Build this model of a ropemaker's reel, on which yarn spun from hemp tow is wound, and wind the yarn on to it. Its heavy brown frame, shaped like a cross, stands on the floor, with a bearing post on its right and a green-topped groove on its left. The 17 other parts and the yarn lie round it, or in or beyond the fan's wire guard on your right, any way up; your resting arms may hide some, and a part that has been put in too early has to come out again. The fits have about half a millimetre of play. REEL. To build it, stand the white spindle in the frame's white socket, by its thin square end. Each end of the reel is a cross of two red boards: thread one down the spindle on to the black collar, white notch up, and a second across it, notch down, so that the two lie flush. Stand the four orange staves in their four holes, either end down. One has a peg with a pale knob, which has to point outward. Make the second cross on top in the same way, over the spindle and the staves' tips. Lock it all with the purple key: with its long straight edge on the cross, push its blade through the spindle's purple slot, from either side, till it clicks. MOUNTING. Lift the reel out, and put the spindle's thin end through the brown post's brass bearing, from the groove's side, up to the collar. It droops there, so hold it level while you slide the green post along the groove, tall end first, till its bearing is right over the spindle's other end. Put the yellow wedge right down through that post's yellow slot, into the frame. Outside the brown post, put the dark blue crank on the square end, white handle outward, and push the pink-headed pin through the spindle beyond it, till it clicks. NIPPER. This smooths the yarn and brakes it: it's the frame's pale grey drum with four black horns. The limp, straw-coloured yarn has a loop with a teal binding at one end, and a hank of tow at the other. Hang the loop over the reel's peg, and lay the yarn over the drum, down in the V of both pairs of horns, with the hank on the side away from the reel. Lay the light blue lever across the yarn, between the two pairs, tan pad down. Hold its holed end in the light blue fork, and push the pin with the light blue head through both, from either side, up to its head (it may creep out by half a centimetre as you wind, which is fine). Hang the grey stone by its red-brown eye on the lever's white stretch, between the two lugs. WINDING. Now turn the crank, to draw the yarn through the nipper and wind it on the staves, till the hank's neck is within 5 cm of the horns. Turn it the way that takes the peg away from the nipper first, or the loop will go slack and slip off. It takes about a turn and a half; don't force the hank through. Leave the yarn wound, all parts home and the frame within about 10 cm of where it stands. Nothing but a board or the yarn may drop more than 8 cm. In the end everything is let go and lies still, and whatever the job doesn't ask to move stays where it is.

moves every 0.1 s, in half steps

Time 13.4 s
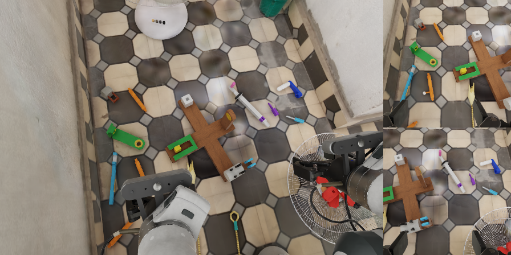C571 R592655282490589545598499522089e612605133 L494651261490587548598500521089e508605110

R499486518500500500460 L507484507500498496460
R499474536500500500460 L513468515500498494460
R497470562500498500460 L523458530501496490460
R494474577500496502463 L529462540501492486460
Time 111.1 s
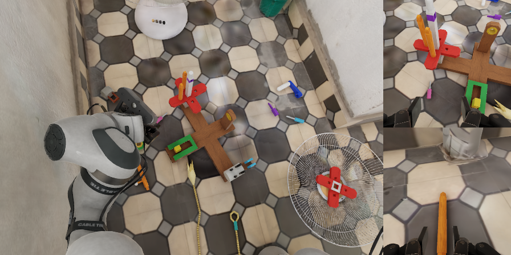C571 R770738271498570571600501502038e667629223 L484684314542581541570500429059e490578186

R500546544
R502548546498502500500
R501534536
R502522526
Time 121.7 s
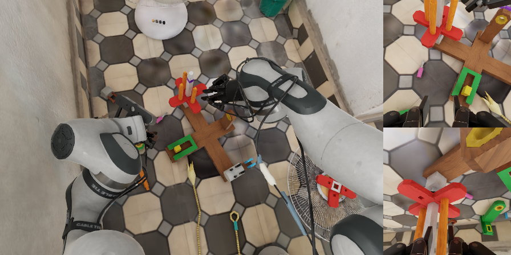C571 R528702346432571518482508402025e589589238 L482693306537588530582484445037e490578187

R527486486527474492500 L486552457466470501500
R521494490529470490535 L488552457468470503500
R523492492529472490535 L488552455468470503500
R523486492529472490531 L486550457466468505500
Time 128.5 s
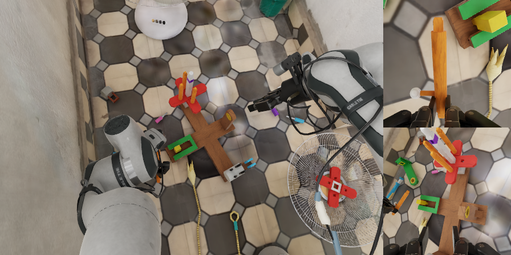C571 R563674325444583497566547558038e597578213 L490727275526593475596473502016e489584205

R489476483457516495500 L548454524508534473490
R487476483457516495500 L548454524510534473490
R486474481457516495500 L548456520510534475490
R489476483457514491500 L550456520510532475490
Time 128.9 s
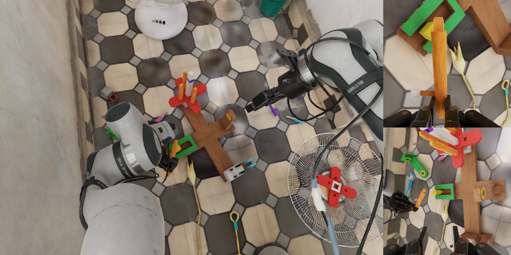C571 R559669320445580478574559532038e597580220 L500717279537589473587457475016e490583204

R489476483457514491500 L548456522512532473490
R487474483457516489500 L546456522514532473490
R489474483457516489500 L546456522514532473490
R489474483459514487500 L550456524514532473490
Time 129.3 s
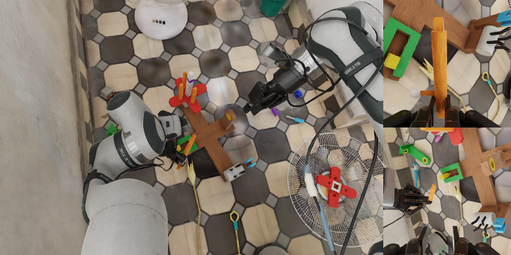C571 R556664316447575460580559503038e597584228 L510708284547584472567445450016e490583204

R489474483459512487500 L548456524516530473490
R489476485461510487500 L546456524516530475490
R491476487463510487500 L548456522518530474490
R493482493473508490500 L548456524518530472490
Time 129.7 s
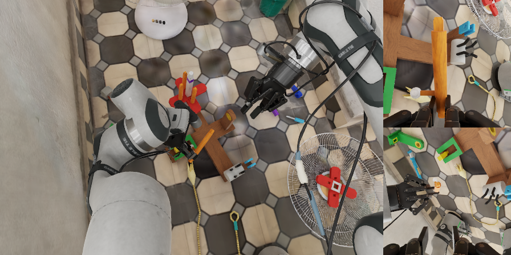C571 R553659312449567445585549481038e597588236 L521698289556577471542443429016e490584205

R496486496481506493500 L548458522518528472490
R500494498492502497500 L546458522520528472490
L548456524522526472490
L546458522520524474490
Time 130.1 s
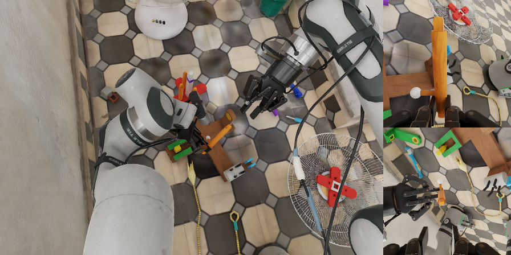C571 R553658311450564442586547477038e597589238 L531689293565570470514450415016e490585208

L542462521520524474490
L531472516514518481490
L519482513509510487490
L506492505504504496490
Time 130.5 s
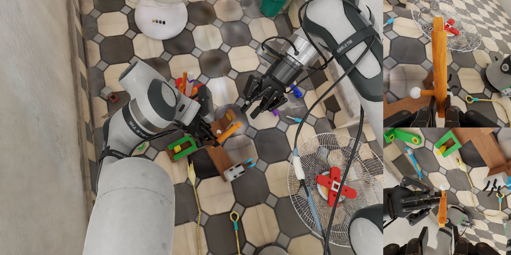C571 R553658312450564442586547477038e597589238 L536683296570565469499458409016e489586210

L504498502
hold
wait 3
R489516489
R478530476
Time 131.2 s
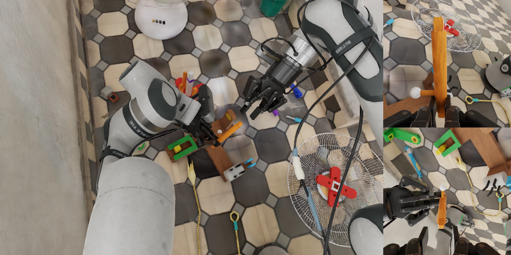C571 R552660310450564442586546477038e596589238 L537683296570565469499457410016e489586210

R465546463
R463544459500502500500
R471534468
R480524480
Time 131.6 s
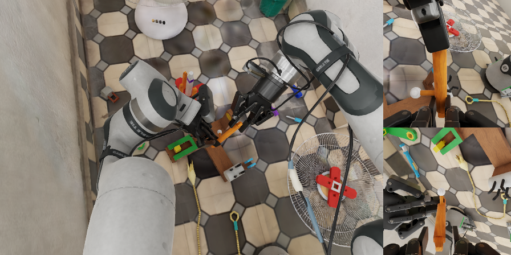C571 R546668303450564441586546477038e595586234 L537683296570565469499457410015e489586210

R489510491
R494502495
R498500498500502500462
R498500498500502500462
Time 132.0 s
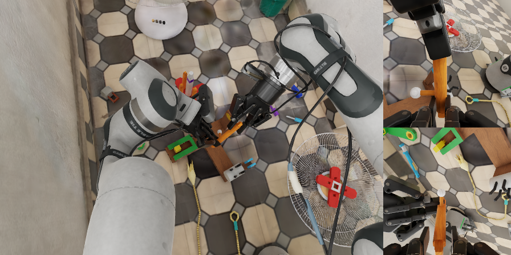C571 R545669303450564442586546477030e595586233 L537683296570565469499457410015e489586210

R498500498500502500465
R498500498500500500474
R498500498500500500483
R498500498500500500483
R498500500500500500483
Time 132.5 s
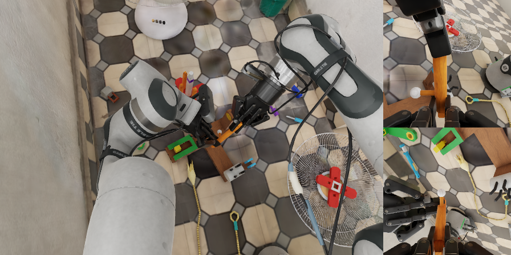C571 R545669303450564442586546477017e595586233 L537683296569565469499457410016e489586210

L500498500500500498515
L500498500500500498515
L500498502500500498515
L498498500500500500508
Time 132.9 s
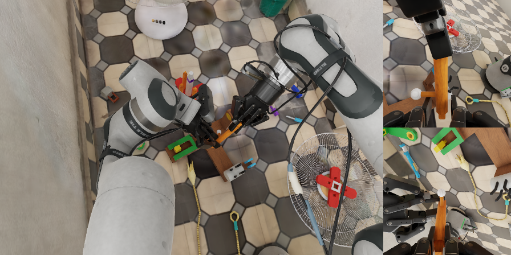C571 R545669303450564442586546477017e595586233 L537683296570564469499457410031e489586210

R511490507 L483484507
R517482517 L467468513
R534472519502504496490 L447460520500496504500
R541472517503508492490 L442462525503490510500
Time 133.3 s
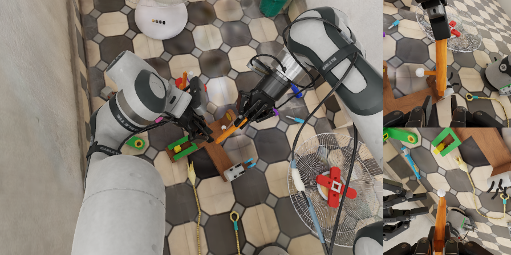C571 R549665306449565444586545475017e596586232 L529677300569566471502458409031e488586209

R553464516507516487490 L454484524505480518500
R560456517511520485490 L465502519506472524500
R551454534511522483490 L473520514508466525529
R536458549509522483490 L469518517510466525529
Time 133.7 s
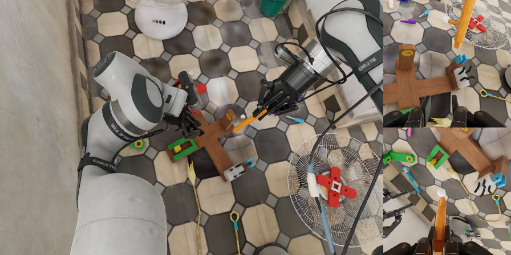C571 R560655311449574457585538464017e597583226 L521677305562578489528465411037e490582201

R513466567507520485490 L467514517512466521527
R502470574505520486490 L467512517510466519517
R486482577505520486490 L469516517511464517509
R476488578505520486490 L467514519513462517500
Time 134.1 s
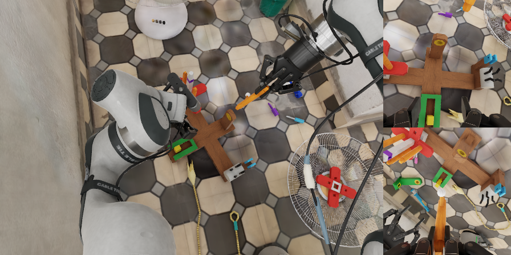C571 R559650326451581468582531452017e597585231 L514680310551585510554477419060e492579192

R468500575505520486490 L469514517515462513500
R464508573503520488490 L469514519515464511500
R457520570503518488490 L469514519517464509500
R457526566503518488490 L469512519519462509500
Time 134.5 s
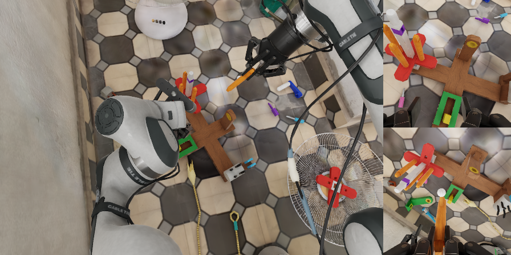C571 R550652341454586477577525441017e594589238 L507682314539586532576490435060e495577186

R455534558503518486490 L471512516518462505500
R454540552503518486490 L471512516518466505500
R456548548501518486490 L477508514514476503500
R455552544501518488490 L485506509512482501500
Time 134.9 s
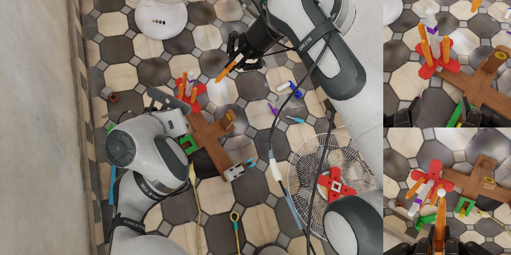C571 R540661351460590484570519431017e589594244 L501684318528582549588499453060e496577183

R457558538499518488490 L494502504506492500500
R459560533499518488490
R460564529499516486490
R462564525499516486490
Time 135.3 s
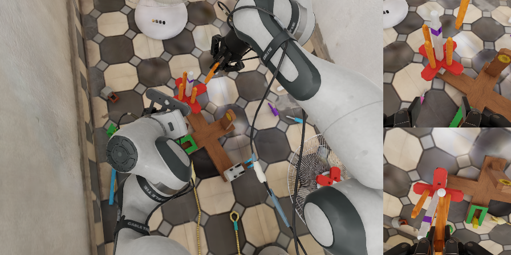C571 R531674356466593487562512422017e583599249 L501684318527581552589499455060e496577183

R464568521499514486490
R467568519499514486490
R471570514497514486490
R469568511497514486490
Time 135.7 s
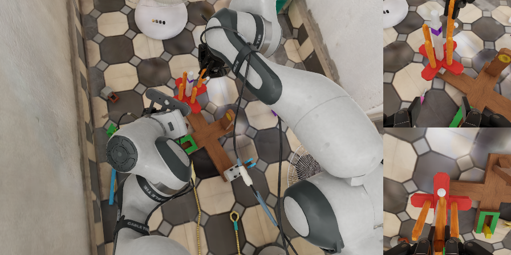C571 R524689359474596488554504416017e578605253 L501684318527581552589499455060e496577183

R479550508497510488490
R487532507499506492490
R498510506
R502504504
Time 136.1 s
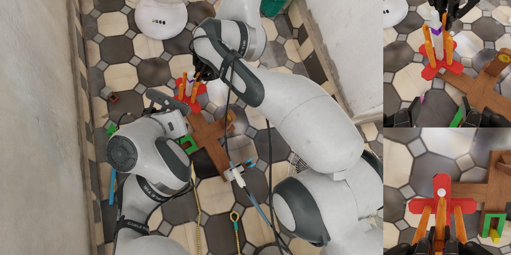C571 R521695359477597488550501413017e575609255 L501684318527581552589499455060e496577183

R502502504
hold
hold
hold
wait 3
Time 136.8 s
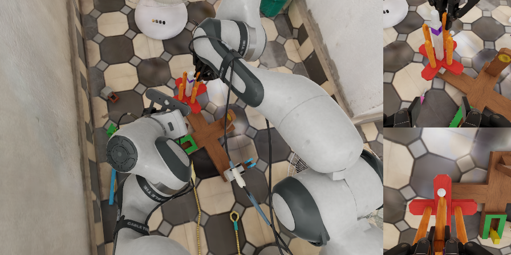C571 R521695360477597488550501414017e574609255 L501684318527581552589499455060e496577183

hold
R500504502
R500510502
R502510502
R502508502
hold
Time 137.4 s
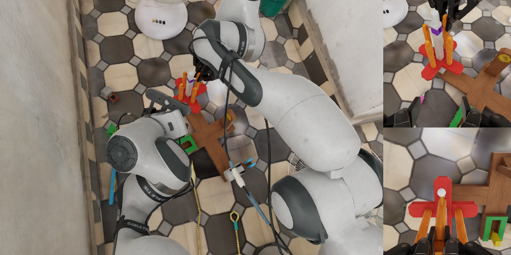C571 R521697360478597488550501414017e574610256 L501684318527581552589499455060e496577183

hold
R500508500
R500512500
R498516500
R498514500
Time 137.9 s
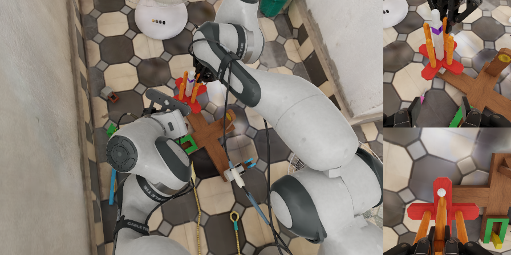C571 R522699360478597488550501414017e574610256 L501684318527581552589499455060e496577183

R498512500
R500512500
R500510500
R500508500
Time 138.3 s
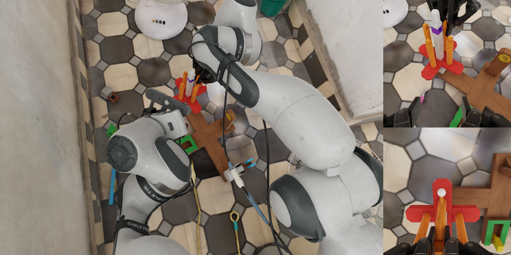C571 R521701360478597488550501414017e574611257 L501684318527581552589499455060e496577183

R500504500
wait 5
R500500500
hold
hold
hold
R500500500500500500514
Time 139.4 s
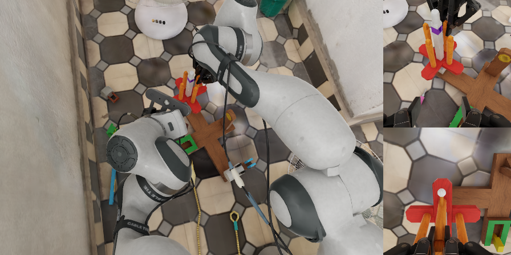C571 R522701360478597488550501414017e574611257 L501684318527581552589499455060e496577183

R500500500500500500510
R500498500500500500510
R500496500
R504474502 L488486497504502498500
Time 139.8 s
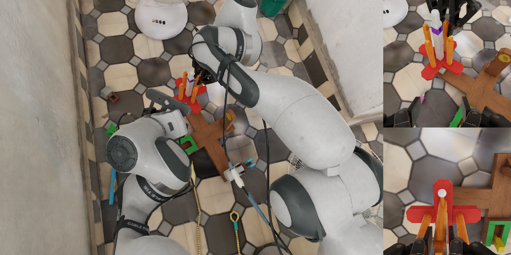C571 R522701361477597489550502414026e574610256 L500684318527581552589500455060e496577183

R510456503 L477474494508506495500
R522438500500502500536 L465458491511510491500
R532436495500504498536 L463452491513512491500
R546452478500506498533 L461450491515512491500
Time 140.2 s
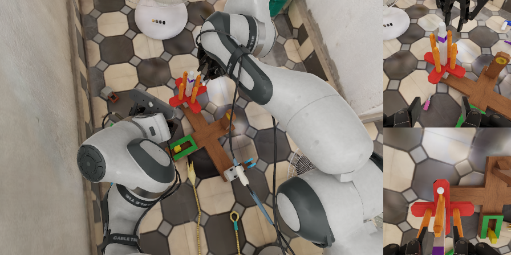C571 R526689360477597489549502413042e577606253 L493675316534575556586499449060e495576177

R557466461498510498524 L463450491515512491500
R566482453500512498515 L463454493513512491500
R565484455502512498506 L465454495513512491500
R563488455502512498500 L474466496511508493500
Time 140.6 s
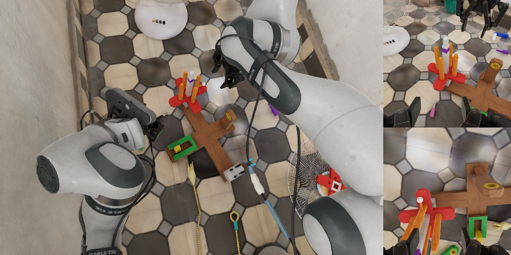C571 R540685352478597491541501409062e582595243 L485666315543568560582499442060e494576173

R565490455500512500500 L484476497508504495500
R567494454500512500500 L496490498
R565494455500512500500 L500496500
R563496455502512500500
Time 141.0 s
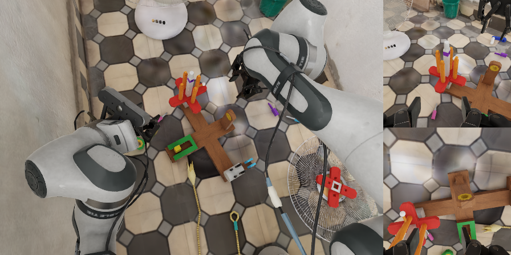C571 R553683343477597492533500406062e588587233 L484664314544566561581500442060e494576171

R563496455502512500500
R565498455500512500500
R565498455500512498500
R565500457502512498500
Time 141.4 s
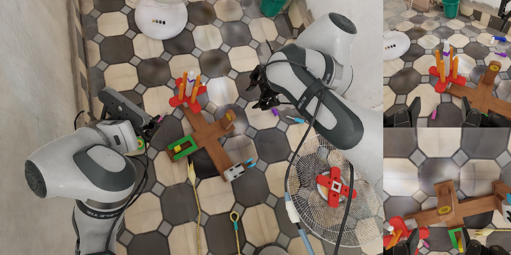C571 R567683334477597495524500403062e592582223 L484664314544566561581500441060e494576171

R567502454502512498500
R566504453500512500500
R567504454500512500500
R565506457502510500500
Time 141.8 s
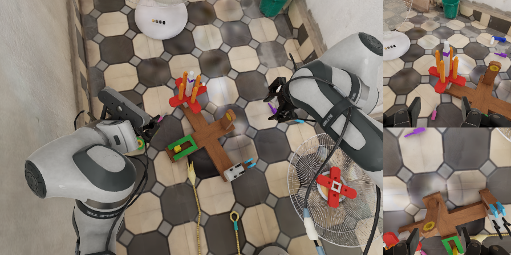C571 R581683324477597497515500401062e597578213 L484664314544566561581500441060e494576171

R565506455502510498500
R565508455500512498500
R565508457500512500500
R565512457500512500500
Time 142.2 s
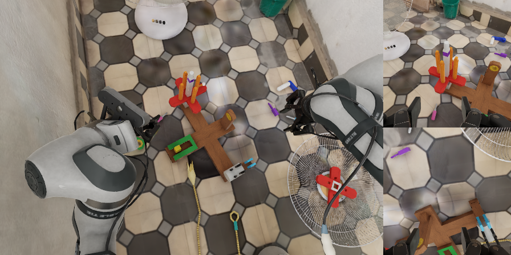C571 R595685315477597499507500400062e600577204 L484664314544566561581500441060e494576171

R567512454502512500500
R563512455502510500500
R563514457500510500500
R565518457500512500500
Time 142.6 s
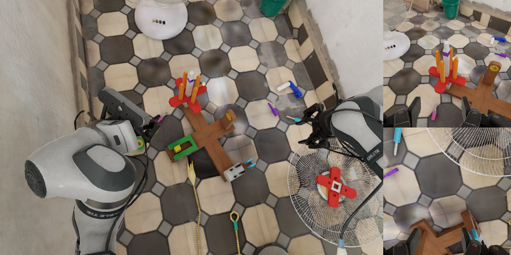C571 R608688306477597501498500400062e602576196 L484664314544566561581500441060e494576171

R565518459500512500500
R563518457502510500500
R561520457500510500500
R561524459500512500500
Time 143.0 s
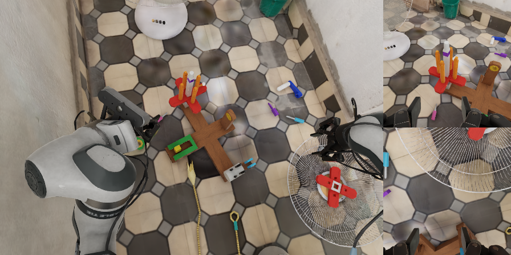C571 R621693297476597503489500401062e604576192 L484664314544566561581500441060e494576171

R561526459500512500500
R561526459502512500500
R559530457502510500500
R559532461500510500500
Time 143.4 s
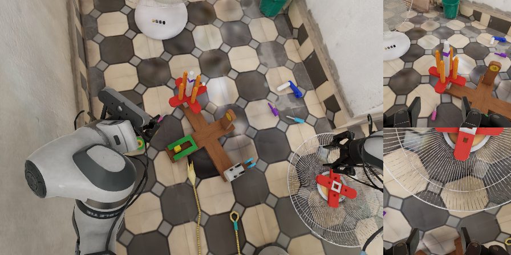C571 R634699289477597506481501402062e605577189 L484664314544566561581500441060e494576172

R557534463500512500500
R557540465500512500500
R555546463500510500500
R551550466500510502500
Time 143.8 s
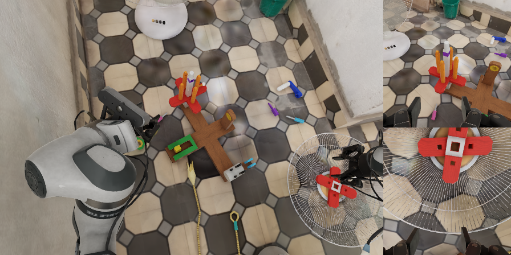C571 R646707281477597507472500404062e607577192 L484664314544566561581500441060e494576172

R550550470500512502500
R546554472500512500500
R544558474502512500500
R536562479502510502500
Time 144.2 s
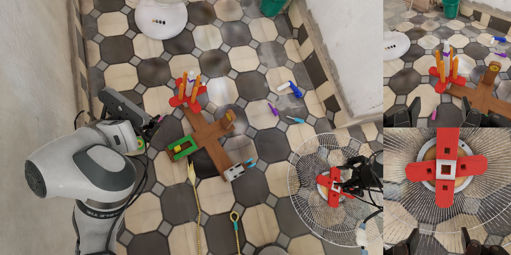C571 R655719274477597509464500407062e609577200 L484664314544566561581500441060e494576172

R535564481500510502500
R523546490500508500500
R516530497500506500500
R504510502
